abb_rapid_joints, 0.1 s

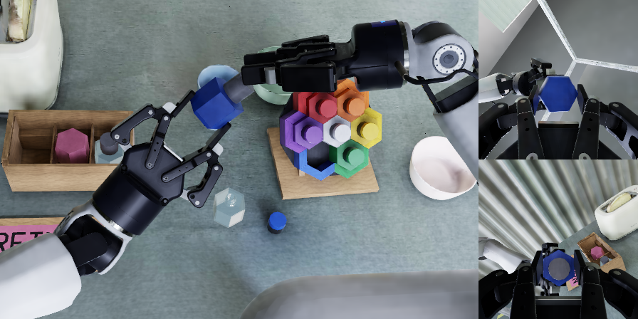R joints -41 -11 29 -93 10 -13 63, 416 47 342, 11 95 -28, 83 -24 -51, 41. L joints -30 38 -72 -89 115 -29 -51, 398 98 285, 54 -67 51, 48 75 47, 54. Camera -24 178 845, 53 -17 -83, -11 -99 13
T_ROB_R: MoveAbsJ [-40.9,-11.0,29.3,-93.4,9.6,-13.1,63.3], vmax, fine, tool0;
T_ROB_R: g_MoveTo 41.0;
T_ROB_L: MoveAbsJ [-29.6,38.1,-71.7,-89.2,115.5,-29.2,-50.6], vmax, fine, tool0;
T_ROB_L: g_MoveTo 53.7;

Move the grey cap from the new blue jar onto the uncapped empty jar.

T_ROB_R: MoveAbsJ [-39.8,-10.2,30.2,-93.2,11.0,-13.6,62.1], vmax, fine, tool0;
T_ROB_R: g_MoveTo 41.5;
T_ROB_L: g_MoveTo 12.6;
